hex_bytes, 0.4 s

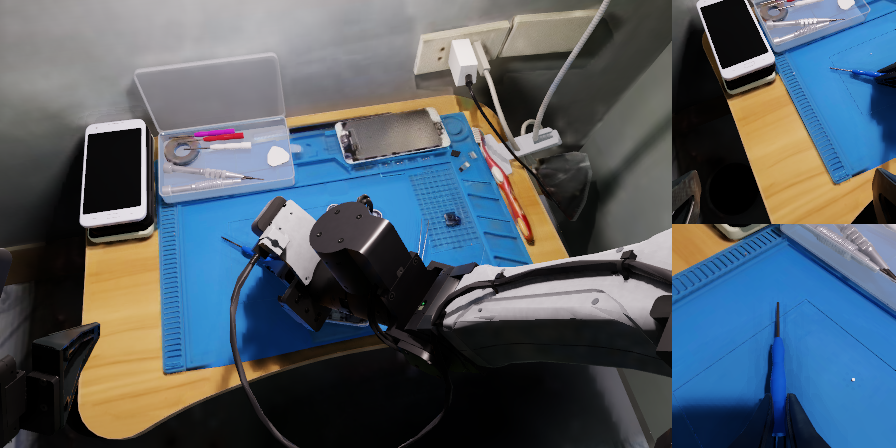R -59 530 206, -70 59 41, 50 0 87, 8. L -238 386 96, 15 71 69, 98 0 -22, 95. Camera 548, 2 90 44, 100 -3 0

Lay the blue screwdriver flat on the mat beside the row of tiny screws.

7FD7FF7FF800800800F2C800800800800800800094
